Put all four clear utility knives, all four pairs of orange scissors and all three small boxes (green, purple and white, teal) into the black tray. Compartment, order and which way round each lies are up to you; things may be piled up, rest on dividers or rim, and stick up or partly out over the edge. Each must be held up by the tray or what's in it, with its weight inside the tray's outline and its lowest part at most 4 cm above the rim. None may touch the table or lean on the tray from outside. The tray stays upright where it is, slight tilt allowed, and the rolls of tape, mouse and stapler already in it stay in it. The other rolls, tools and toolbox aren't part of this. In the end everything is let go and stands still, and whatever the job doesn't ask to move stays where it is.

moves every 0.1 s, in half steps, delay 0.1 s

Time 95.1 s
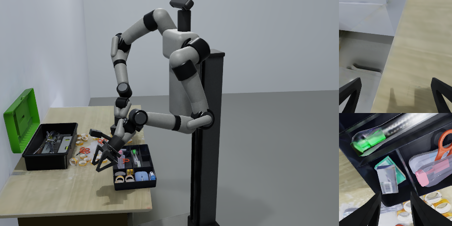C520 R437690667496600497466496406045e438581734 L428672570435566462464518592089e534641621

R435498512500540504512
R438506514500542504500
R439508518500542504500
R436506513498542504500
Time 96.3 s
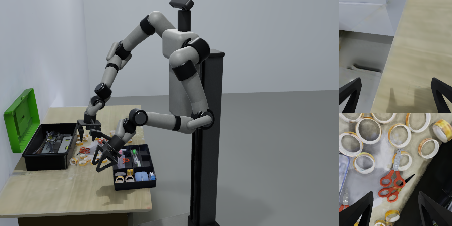C520 R397689668481598497411481459056e438592733 L428672570435566462464518592089e534641621

R488530504498514499500
R488534504498514499500
R495524502499510497500
R502520501
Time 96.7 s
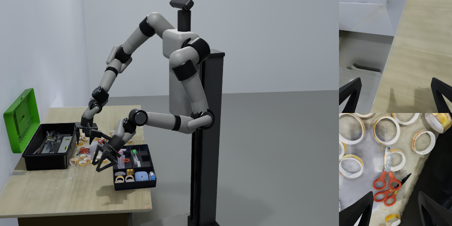C520 R395693669480598497408481465056e439596731 L428672570435566462464518592089e534641621

R504520502
R503520503
R503520503
R502514501
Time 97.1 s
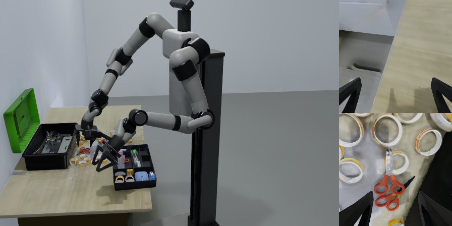C520 R395697669481598498407482467056e439598730 L428672570435566462464518592089e534641621

R502514501
R500514500
R500510500
R500506500
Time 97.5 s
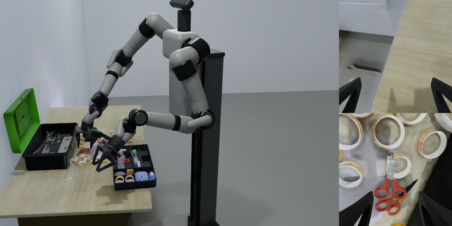C520 R395699669482598498407482467056e440599729 L428672570435566462464518592089e534641621

hold
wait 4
R500516504
R501532507500502500500
R504534506
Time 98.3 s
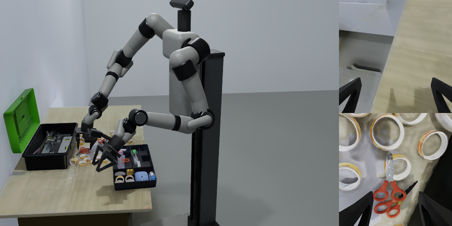C520 R394702670481598498407481468056e440601728 L428672570435566462464518592089e534641621

R506528500
R500514494
R499508497
R501508498
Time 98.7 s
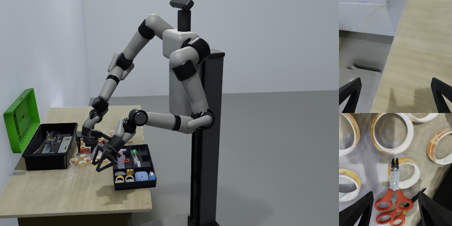C520 R395706670482598498407482468056e441603727 L428672570435566462464518592089e534641621

R500510500
R501506498500500500460
R501502498500500500460
R502502501500500500460
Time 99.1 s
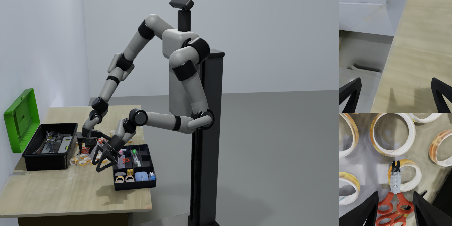C520 R395707670481598498407482468032e441604727 L428672570435566462464518592089e534641621

R500502500500500500469
R500502500500500500469
R502502501500500500469
R502472501
R502442501
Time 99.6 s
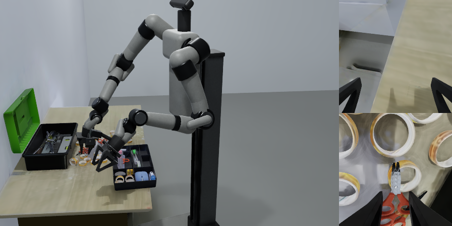C520 R395706669481598497407482468032e441603727 L428672570435566462464518592089e534641621

R498410499
R489398511
R493436512
R498478510
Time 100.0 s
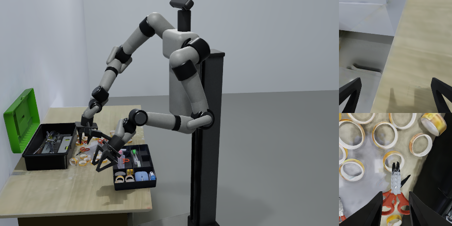C520 R394690667480598495408479467032e439595732 L428672570435566462464518592089e534641621

R507504509
R509506510
R510506508
R509506510
R506504507
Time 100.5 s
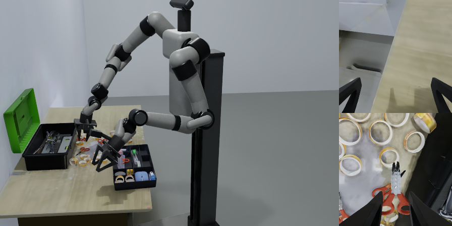C520 R394689668480598496408480467032e438593732 L428672570435566462464518592089e534641621

R503502503
hold
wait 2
R523502490500504500490
R545500480500506500490
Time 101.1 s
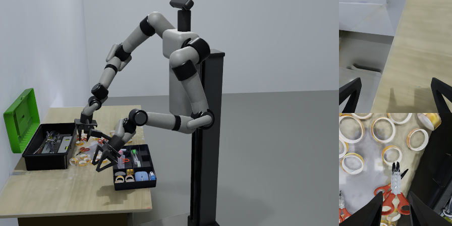C520 R395689669481598498407481469032e438594732 L428672570435566462464518592089e534641621

R563502468498506499490
R562502465497508501490
R564500461497508501490
R565502462497508501490
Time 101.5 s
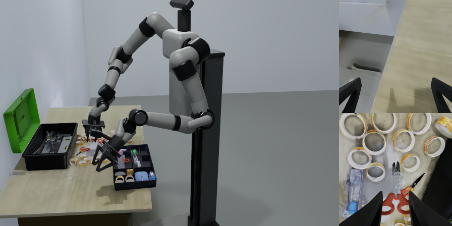C520 R408689665481598500405482476032e440598731 L428672570435566462464518592089e534641621

R565502462497508501490
R565500462497508501490
R564498459497508501490
R564500461497508501490
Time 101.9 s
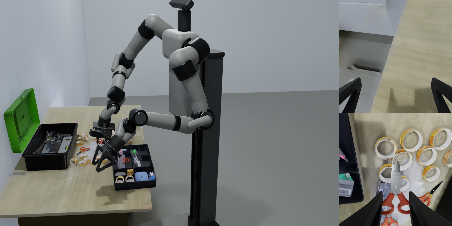C520 R419690661481598502403482481032e442605728 L428672570435566462464518592089e534641621

R564498461497508501490
R562498460497508501490
R559498462495508502490
R552498463495508502490
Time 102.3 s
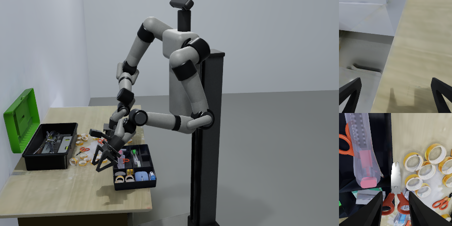C520 R432690655482598503402482487032e447613723 L428672570435566462464518592089e534641621

R535496473
R517506481498504504490
R512514486498506504490
R517518490
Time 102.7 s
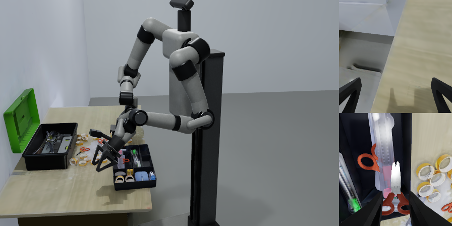C520 R440690651481598502402482491032e449616719 L428672570435566462464518592089e534641621

R513512488
R504506491
R499510493
R498514495
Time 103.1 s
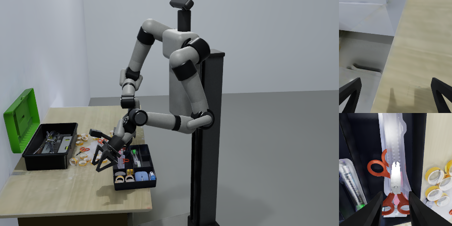C520 R443693650482598503402482492032e451619718 L428672570435566462464518592089e534641621

R496514494
R497510492
R497508492499502502514
R496508494499502502508e512514498
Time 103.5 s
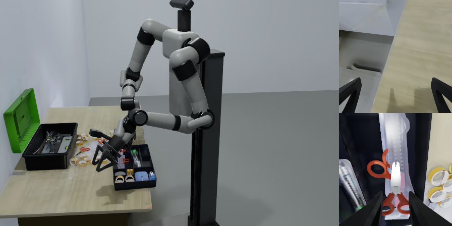C520 R443695650482598504402483492032e451620718 L428672570435566462464518592089e534641621

R494506493498500504507
R498502495
R496498494
R496496494
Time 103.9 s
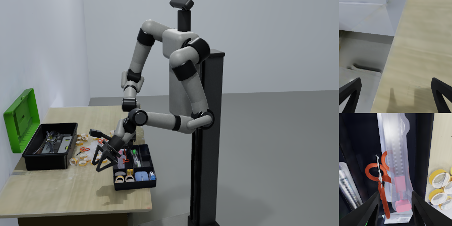C520 R443697650481598504402482493039e453621717 L428672570435566462464518592089e534641621

R496498494
R496498494
R498498495
R500500496
R500500496
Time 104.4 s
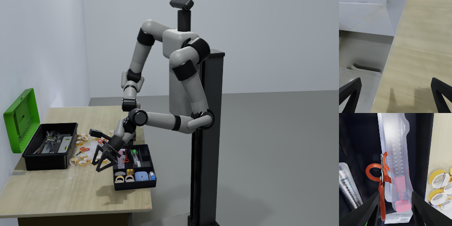C520 R443696650481598503402482493039e453621717 L428672570435566462464518592089e534641621

hold
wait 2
R489480506501494498500
R480458511503486499500
R458460524505474498500
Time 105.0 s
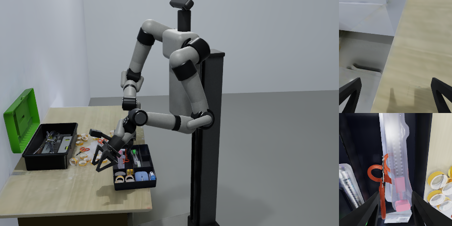C520 R443694649482598502402482490039e451618717 L428672570435566462464518592089e534641621

R442482541508468497500
R427494550509466499521
R419494551510468502521
R425496545508466501513
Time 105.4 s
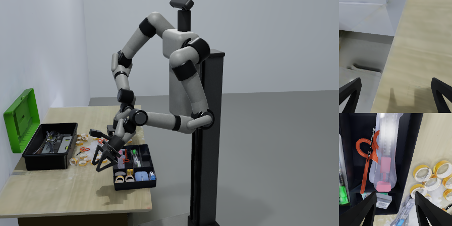C520 R434690656485599502408487463059e439596719 L428672570435566462464518592089e534641621

R426494543508466501500
R427496546509466499500
R429496546507468499500
R428494548507468499500
